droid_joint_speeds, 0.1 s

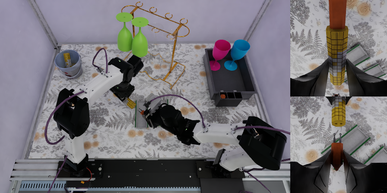R joints 60 80 31 28 10 4, 219 21 115, 61 71 -36, 76 -65 0, 20. L joints -34 108 93 -73 -18 -83, 307 120 109, 21 25 -95, 76 -65 0, 30. Camera -173 11 945, 50 1 -86, 1 -100 -1

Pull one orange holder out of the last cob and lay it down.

[0.01, -0.02, -0.02, -0.02, 0.00, 0.00, 1.00, 0.00, 0.00, 0.00, 0.00, 0.00, 0.00, 0.83]
